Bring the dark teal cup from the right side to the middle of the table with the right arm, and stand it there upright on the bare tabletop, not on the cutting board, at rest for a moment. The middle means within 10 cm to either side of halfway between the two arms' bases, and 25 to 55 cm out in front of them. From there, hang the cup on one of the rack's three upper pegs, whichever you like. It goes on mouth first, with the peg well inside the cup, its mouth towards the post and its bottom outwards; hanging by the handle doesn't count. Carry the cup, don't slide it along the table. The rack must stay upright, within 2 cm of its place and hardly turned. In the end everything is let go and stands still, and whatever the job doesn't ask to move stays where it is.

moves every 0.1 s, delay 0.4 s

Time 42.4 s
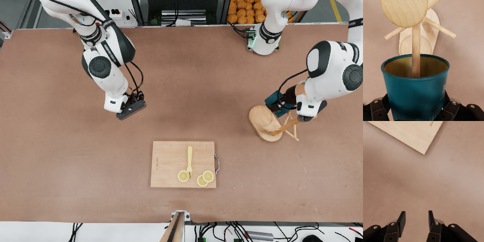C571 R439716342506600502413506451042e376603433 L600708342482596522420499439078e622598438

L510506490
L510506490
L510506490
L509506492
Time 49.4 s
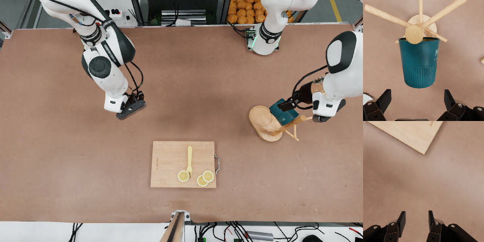C571 R439716342506600502413506451042e376603433 L603691337483596523420500440089e622598437

done
